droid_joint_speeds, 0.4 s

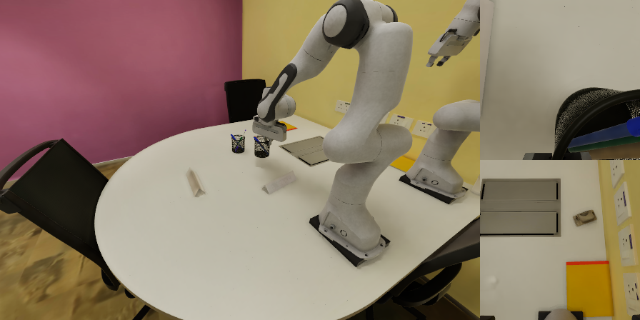R joints 1 -81 0 -147 0 81 46, 157 -310 537, 26 0 -97, 0 -100 0, 78. L joints -17 9 17 -141 -5 148 -58, 483 316 158, -1 0 -100, 95 31 -1, 6. Camera -300 884 602, 77 -39 -50, -45 -89 0

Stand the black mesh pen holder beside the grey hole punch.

[0.00, 0.00, 0.00, 0.00, 0.00, 0.00, 0.00, 0.00, -0.33, -0.09, -0.26, -0.12, 0.12, 0.05, -0.30, 1.00]
